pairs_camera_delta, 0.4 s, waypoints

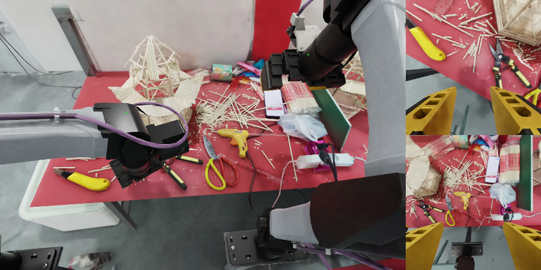R 197 -113 458, -6 20 98, 100 -4 7, 93. L -167 89 535, -25 30 92, 81 -45 37, 52. Camera 589, 4 -62 -79

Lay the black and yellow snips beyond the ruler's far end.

L: position x=+69 y=+9 z=+43 rotation rx=+0.4 ry=-6.3 rz=-5.8 grip=-5
